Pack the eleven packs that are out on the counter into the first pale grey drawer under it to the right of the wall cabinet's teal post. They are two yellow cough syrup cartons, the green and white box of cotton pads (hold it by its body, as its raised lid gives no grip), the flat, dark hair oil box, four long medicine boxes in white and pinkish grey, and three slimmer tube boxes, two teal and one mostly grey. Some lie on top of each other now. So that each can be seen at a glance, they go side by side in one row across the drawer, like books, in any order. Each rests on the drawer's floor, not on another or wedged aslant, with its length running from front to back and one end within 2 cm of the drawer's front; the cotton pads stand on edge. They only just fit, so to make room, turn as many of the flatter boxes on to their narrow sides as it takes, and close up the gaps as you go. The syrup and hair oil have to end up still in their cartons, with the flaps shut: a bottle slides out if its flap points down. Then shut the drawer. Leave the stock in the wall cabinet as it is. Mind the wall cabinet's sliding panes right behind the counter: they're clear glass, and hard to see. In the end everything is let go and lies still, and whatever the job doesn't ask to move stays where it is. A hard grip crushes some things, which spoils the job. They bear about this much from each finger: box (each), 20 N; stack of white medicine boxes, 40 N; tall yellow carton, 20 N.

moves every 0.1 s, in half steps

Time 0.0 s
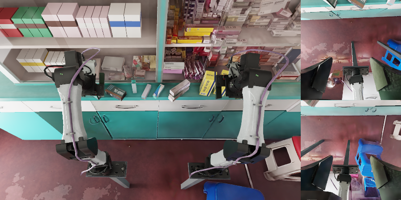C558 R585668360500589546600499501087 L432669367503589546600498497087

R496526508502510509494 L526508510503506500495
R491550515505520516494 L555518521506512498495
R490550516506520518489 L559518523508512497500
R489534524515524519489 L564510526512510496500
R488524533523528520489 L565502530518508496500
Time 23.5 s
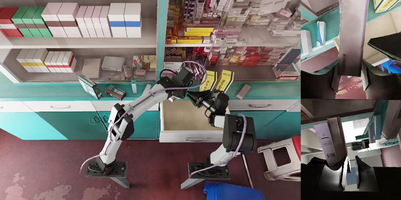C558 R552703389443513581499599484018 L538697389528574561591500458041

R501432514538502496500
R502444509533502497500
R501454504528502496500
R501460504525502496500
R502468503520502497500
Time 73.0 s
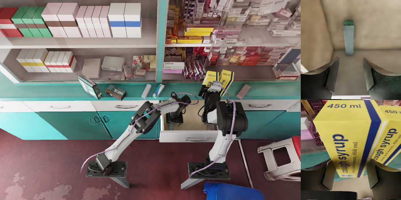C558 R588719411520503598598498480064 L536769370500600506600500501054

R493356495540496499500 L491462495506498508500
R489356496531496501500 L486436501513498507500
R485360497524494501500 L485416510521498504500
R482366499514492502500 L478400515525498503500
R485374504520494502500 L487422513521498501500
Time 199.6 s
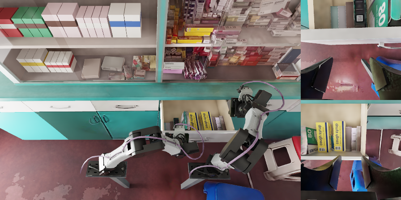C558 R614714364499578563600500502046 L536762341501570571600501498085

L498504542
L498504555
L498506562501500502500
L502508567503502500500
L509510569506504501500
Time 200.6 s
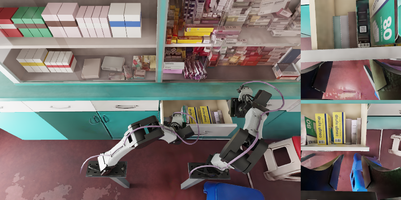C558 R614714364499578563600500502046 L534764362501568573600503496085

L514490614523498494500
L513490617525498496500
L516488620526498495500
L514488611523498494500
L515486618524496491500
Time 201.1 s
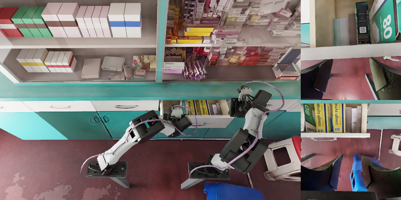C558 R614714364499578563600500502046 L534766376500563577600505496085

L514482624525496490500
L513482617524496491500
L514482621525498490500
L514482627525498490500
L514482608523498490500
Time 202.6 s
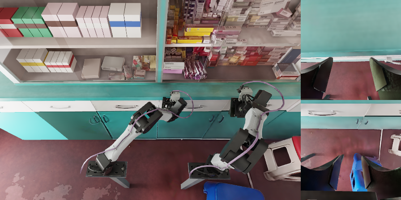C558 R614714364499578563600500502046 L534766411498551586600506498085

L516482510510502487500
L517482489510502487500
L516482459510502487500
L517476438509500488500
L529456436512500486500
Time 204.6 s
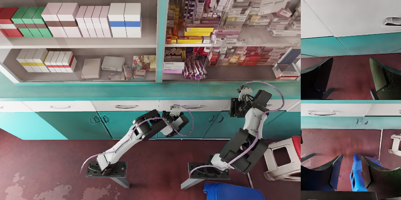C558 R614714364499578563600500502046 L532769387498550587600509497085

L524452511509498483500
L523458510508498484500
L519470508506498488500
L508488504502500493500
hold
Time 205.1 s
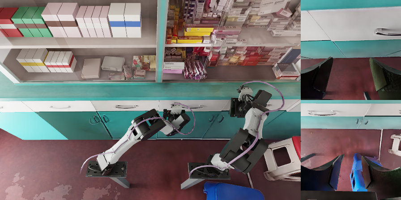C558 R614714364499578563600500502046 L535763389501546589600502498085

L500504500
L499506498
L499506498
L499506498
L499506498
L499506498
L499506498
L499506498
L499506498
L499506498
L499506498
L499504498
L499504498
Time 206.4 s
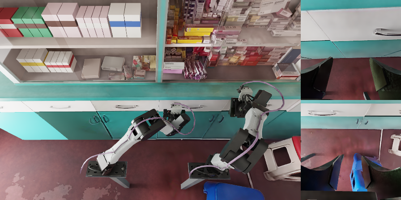C558 R614714364499578563600500502046 L535763389502546589600501498085

hold
hold
hold
hold
hold
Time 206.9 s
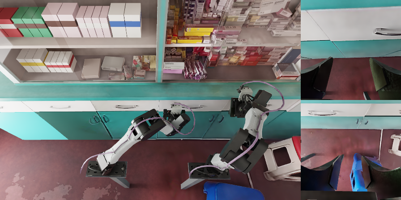C558 R614714364499578563600500502046 L535763388502546589600501498085

hold
hold
hold
hold
hold
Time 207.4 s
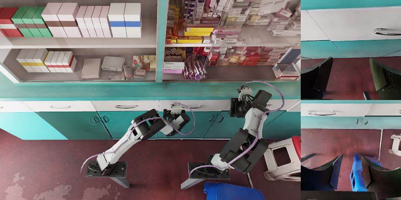C558 R614714364499578563600500502046 L535763388502546589600501498085

hold
hold
hold
hold
hold
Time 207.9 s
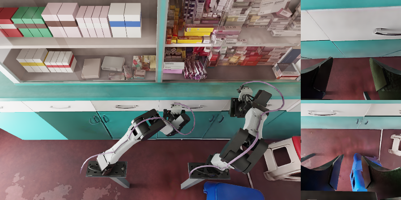C558 R614714364499578563600500502046 L535763388502546589600501498085

done
